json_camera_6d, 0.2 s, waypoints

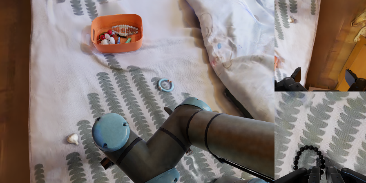R -51 210 706, 0 43 90, -76 59 -28, 11. L -384 59 336, -20 -3 98, -92 34 -18, 88. Camera 760, 0 -42 -91
{"right": {"position": [-0.051, 0.210, 0.706], "rotation": [0.656, 0.682, -0.323, -0.755, 0.592, -0.281], "gripper": 0.011}, "left": {"position": [-0.384, 0.059, 0.336], "rotation": [0.326, 0.941, 0.091, -0.925, 0.337, -0.176], "gripper": 0.088}}

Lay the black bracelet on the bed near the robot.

{"right": {"position": [-0.050, 0.212, 0.708], "rotation": [0.655, 0.683, -0.324, -0.756, 0.591, -0.281], "gripper": 0.000}, "left": {"position": [-0.384, 0.059, 0.336], "rotation": [0.326, 0.941, 0.091, -0.925, 0.337, -0.176], "gripper": 0.088}}
